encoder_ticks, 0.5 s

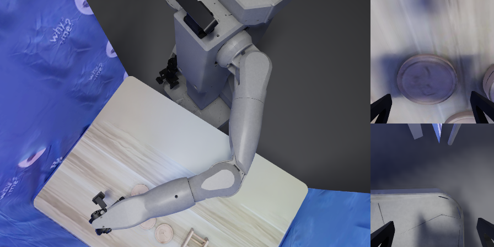R joints 53 -8 7 119 -13 -42 -13, 156 -195 -403, 38 1 -93, 0 -100 -1, 89. L joints 92 40 -94 -60 3 24 88, 758 306 42, 0 1 -100, -100 -6 0, 89. Torso joints -590. Base. Camera 450 367 1091, -14 -17 -97, -78 63 0
2649,1956,2127,3398,1899,1572,1898,89,3096,2503,975,1361,2080,2320,3050,89,-590,0,0,2048

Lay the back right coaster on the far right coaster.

2649,1956,2127,3398,1899,1572,1898,89,3084,2493,975,1378,2082,2313,3036,90,-590,0,0,2048
